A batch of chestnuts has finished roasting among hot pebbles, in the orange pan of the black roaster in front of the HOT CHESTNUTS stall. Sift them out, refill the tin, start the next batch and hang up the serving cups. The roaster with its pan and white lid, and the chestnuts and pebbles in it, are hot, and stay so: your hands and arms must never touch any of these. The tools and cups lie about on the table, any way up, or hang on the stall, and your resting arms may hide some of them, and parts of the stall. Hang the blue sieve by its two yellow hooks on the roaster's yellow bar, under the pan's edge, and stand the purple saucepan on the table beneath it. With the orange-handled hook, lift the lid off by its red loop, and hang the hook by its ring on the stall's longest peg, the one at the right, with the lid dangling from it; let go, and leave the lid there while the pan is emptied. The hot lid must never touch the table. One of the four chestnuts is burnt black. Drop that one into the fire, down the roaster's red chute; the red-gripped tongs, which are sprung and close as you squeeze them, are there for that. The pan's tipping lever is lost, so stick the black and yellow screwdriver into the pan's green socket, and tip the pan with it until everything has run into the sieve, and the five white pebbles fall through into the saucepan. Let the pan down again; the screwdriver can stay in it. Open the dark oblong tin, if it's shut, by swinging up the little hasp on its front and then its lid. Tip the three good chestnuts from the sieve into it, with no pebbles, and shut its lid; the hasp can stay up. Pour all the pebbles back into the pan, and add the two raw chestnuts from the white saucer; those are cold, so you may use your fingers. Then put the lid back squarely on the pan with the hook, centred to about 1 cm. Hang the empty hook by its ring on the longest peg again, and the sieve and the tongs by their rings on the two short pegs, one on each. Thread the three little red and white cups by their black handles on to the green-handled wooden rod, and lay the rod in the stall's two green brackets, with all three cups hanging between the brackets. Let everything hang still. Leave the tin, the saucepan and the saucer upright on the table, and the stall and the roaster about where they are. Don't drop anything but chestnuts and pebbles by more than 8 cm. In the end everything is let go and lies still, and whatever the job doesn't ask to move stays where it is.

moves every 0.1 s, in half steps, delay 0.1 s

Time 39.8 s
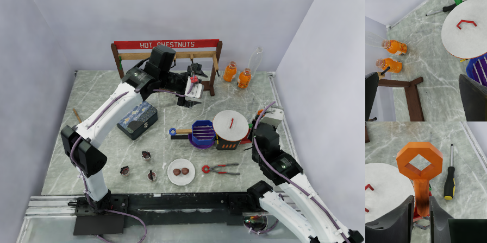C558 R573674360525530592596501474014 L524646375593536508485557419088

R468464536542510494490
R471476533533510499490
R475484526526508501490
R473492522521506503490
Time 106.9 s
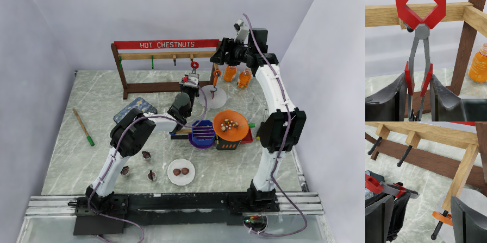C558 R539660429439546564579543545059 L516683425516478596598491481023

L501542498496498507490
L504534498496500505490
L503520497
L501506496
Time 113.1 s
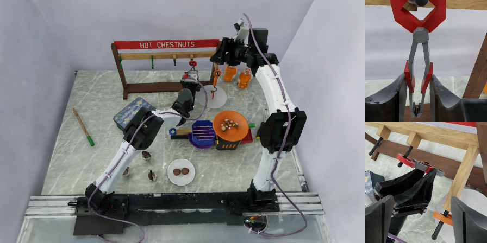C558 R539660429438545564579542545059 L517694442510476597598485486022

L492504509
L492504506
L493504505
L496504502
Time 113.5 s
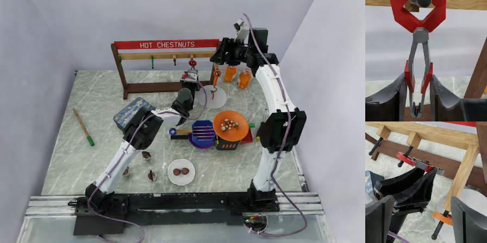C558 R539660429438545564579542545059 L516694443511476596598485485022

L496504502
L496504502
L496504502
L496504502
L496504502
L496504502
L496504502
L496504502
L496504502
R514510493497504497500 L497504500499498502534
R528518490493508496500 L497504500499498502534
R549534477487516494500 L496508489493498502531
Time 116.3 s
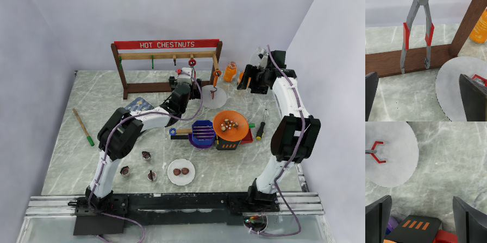C558 R575690412475579556594533495064 L512691423522515596596479481088

R572582436462520483500 L541438411479542487500
R572586436462520483500 L538436411481542486500
R572594433459520483500 L538434408481542486500
R570596431458520484500 L533434410481542486500
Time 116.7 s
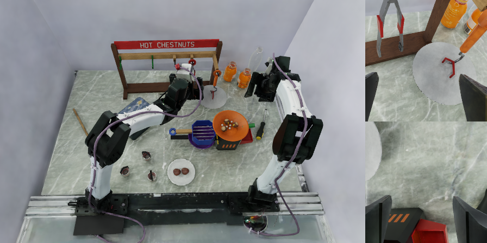C558 R585697407485586549595526482064 L516684415538523590591471469088

R572600430456520483500 L535432408481542486500
R572606430453520483500 L535428408481544486500
R570612429452520485500 L532422411483542486500
R560604431455518487500 L531410416486540483500
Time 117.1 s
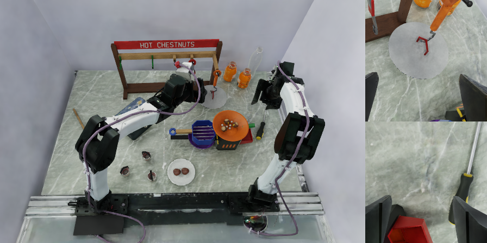C558 R595705402496591540594518470064 L519680405553532579583463459088

R548590436460514489500 L527402423489538482500
R537576442463512491500 L524402430492534482500
R529566448467508492500 L520410438493530483500
R524560452470506495500 L516426448498524485500
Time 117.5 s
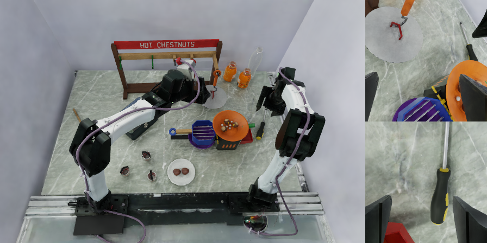C558 R602713398503595531592510462064 L522673397566536566574454452088

R515554455473506498500 L515432452499522486500
R510548458474504499500 L514434457501520487500
R504548459474502499500 L513428461503518487500
R504548459474502499500 L513422464506516487500
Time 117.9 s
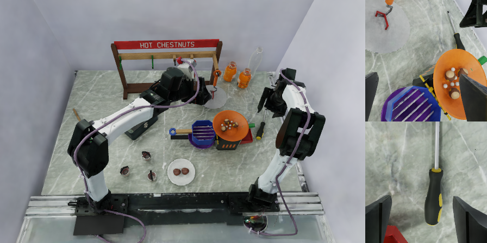C558 R604714398504595530591508460064 L523672394570539560571450450088

R503546460474502499500 L510422464507516485500
R503548460476502500500 L510422464507516485500
R500542463477502502500 L510424464507516485500
R501528472484500500500 L511426469509512487500
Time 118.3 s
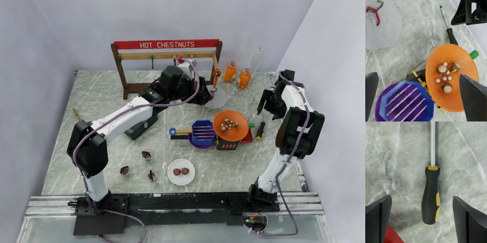C558 R604718395505597524591506459064 L524670392572540556568448449088

R503508487493500499500 L510430474511510488500
R504496498 L507434477511508488500
R503494503 L507434480513508488500
R502494504 L507434480513508488500
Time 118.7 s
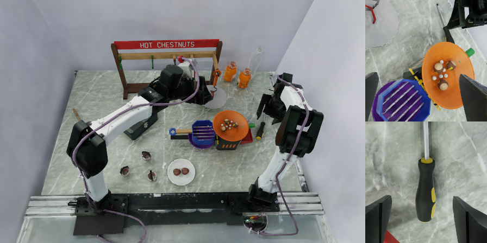C558 R604721392505598518591503458064 L524670391573540555568447449088

R500494506 L507434480513508488500
R500494506 L507438482513508488500
R500494506 L509452487511506491500
R500494506 L510476495507504495500
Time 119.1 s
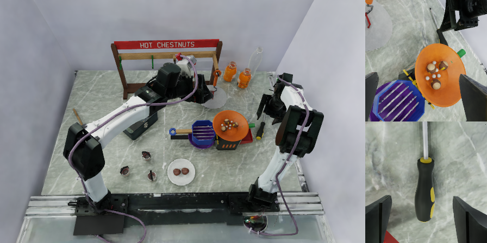C558 R604721392505598518591503459064 L524663389576536555564446446088

R500494506 L508498499
R500494506 L506510502
R500494506 L506514502
R499494504 L504514501
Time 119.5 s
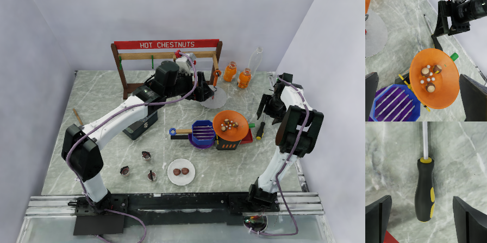C558 R604721392505598518591503459064 L524660389577532555563446444088

R500494506 L503514503
R500494506 L503514503
R499494504 L503514503
R499496504 L503514503
R499496504 L502514504
R499496504 L500512503
R499496504 L500508503
R500496503 L499502502
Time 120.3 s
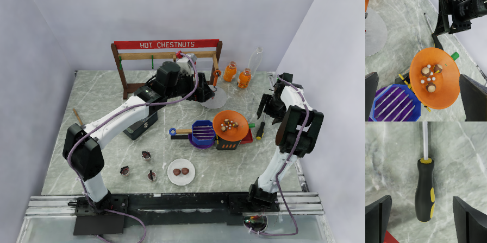C558 R604720392505598518591503459064 L525661389577533555563446444088

hold
hold
R502514501502502501490
R503528500503504500490
R504552498502506501492
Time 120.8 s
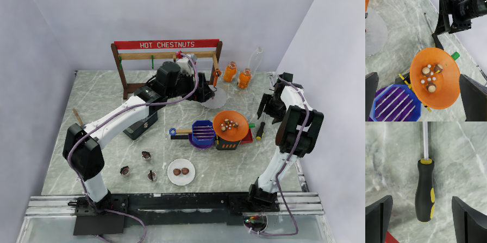C558 R604720393505598519591503459058 L525661389577533555563446444088

R505574491499508502500
R502576489496508502500
R501574490496508502500
R499568492496506502500
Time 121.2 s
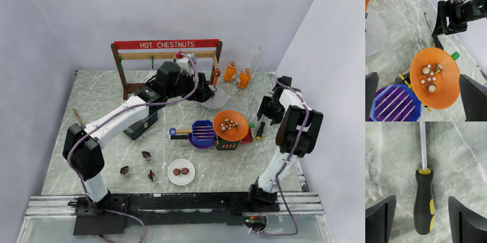C558 R605726394506597522590504457054 L525661389577533555563446444088

R498566487493506502500
R499556486493504502500
R499546486493504502500
R497540482492504503500
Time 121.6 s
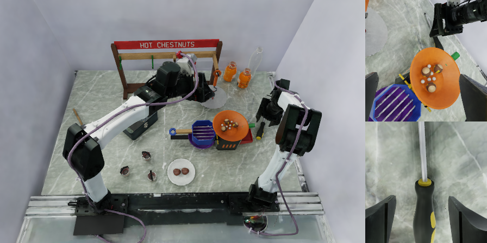C558 R605729394506597523590504457054 L525661389577533555563446444088

R497538482490504502500
R497538479490504502500
R497538479490504502500
R497534479490504502460
